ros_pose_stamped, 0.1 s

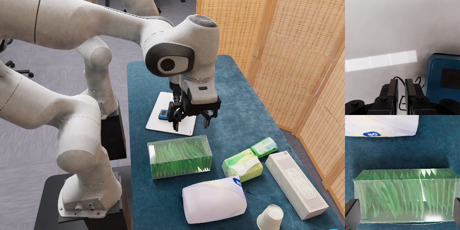R 320 -248 293, -3 -1 -100, -100 0 3, 85. L 357 150 49, -1 3 -100, -22 -98 -2, 8. Camera 163 -773 839, 14 73 -67, 98 -18 1
right_pose: {position: {x: 0.3204, y: -0.2482, z: 0.2931}, orientation: {x: 0.708, y: -0.706, z: -0.007, w: 0.014}}
right_gripper: {position: 0.0850}
left_pose: {position: {x: 0.3571, y: 0.1503, z: 0.0491}, orientation: {x: -0.994, y: 0.110, z: 0.008, w: 0.012}}
left_gripper: {position: 0.0085}

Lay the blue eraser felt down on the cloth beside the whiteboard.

left_pose: {position: {x: 0.3479, y: 0.1299, z: 0.0724}, orientation: {x: -0.991, y: 0.135, z: 0.007, w: 0.007}}
left_gripper: {position: 0.0495}
